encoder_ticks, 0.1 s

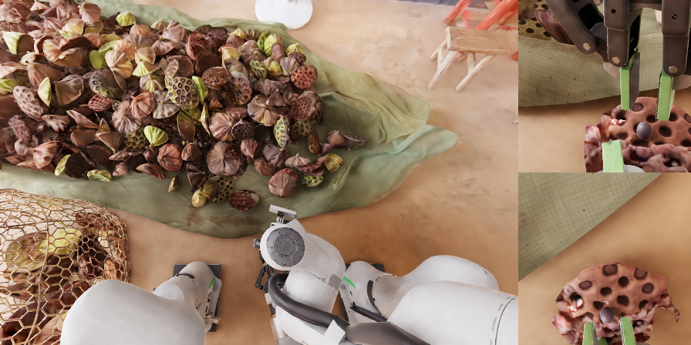R joints 68 -5 0 -163 9 156 72, 125 29 80, -7 1 -100, -19 -98 1, 20. L joints -21 -76 -122 -151 -34 121 -108, 86 48 48, 88 27 -39, 30 -95 0, 0. Camera 172 76 779, 32 0 -95, 0 -100 0
2825,1988,2052,194,2156,3827,2870,20,1813,1179,659,335,1663,3421,818,0

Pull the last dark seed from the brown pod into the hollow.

2829,2028,2052,194,2172,3868,2857,20,1821,1183,648,341,1651,3426,815,0
